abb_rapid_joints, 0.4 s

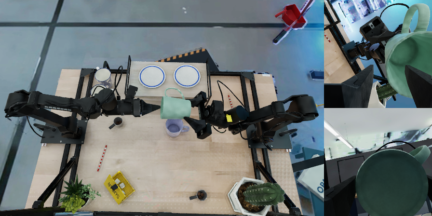R joints 0 85 27 86 4 10, 11 -67 331, 7 89 46, 98 2 -19, 73. L joints 4 70 45 23 -1 -65, 26 41 311, 7 -100 -5, -42 -8 90, 35. Camera -289 16 1026, 40 1 -92, 2 -100 0
T_ROB_R: MoveAbsJ [0.2,84.8,27.2,85.6,4.1,10.2], vmax, fine, tool0;
T_ROB_R: g_MoveTo 72.7;
T_ROB_L: MoveAbsJ [4.1,70.4,44.5,23.5,-0.6,-64.8], vmax, fine, tool0;
T_ROB_L: g_MoveTo 34.7;

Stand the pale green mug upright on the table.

T_ROB_R: MoveAbsJ [0.2,87.3,27.2,89.4,4.1,10.1], vmax, fine, tool0;
T_ROB_R: g_MoveTo 32.0;
T_ROB_L: MoveAbsJ [3.9,77.8,48.6,27.4,-0.9,-64.8], vmax, fine, tool0;
T_ROB_L: g_MoveTo 0.0;
